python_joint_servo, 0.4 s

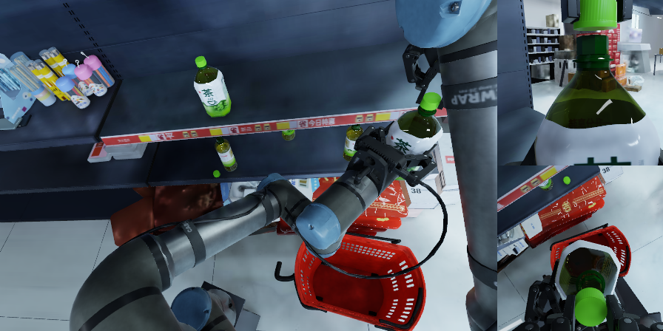R joints -53 -111 -24 -136 92 47, 496 -97 271, -1 0 -100, -18 -98 0, 31. L joints -117 -93 -119 26 91 0, 501 -97 157, 89 -45 -8, -45 -89 0, 85. Camera 71 0 674, 42 35 -83, 38 -91 -19
right.servo_j([-0.932, -1.930, -0.423, -2.370, 1.603, 0.815])
right.gripper.move(0.031)
left.servo_j([-2.043, -1.617, -2.077, 0.453, 1.588, -0.001])
left.gripper.move(0.085)

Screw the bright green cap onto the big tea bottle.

right.servo_j([-0.929, -1.907, -0.476, -2.339, 1.603, 0.817])
right.gripper.move(0.000)
left.gripper.move(0.046)
